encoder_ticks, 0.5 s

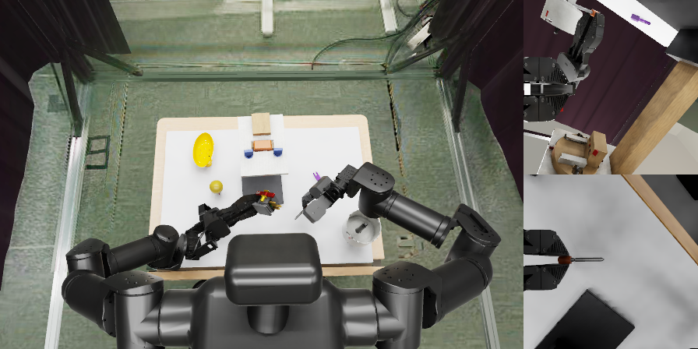R joints -35 -59 66 -111 22 4 66, 342 -155 67, -2 24 -97, 71 68 16, 11. L joints -27 49 -83 -88 145 31 -50, 328 11 186, 40 -88 27, 39 43 82, 12. Camera 3 16 1334, 34 -1 -94, -2 -100 1
1648,1379,2800,782,2295,2089,2802,11,1737,2611,1106,1045,3701,2398,1477,12

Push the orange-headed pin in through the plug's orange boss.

1742,1306,2729,713,2094,2175,2677,0,1736,2611,1106,1046,3701,2399,1478,0
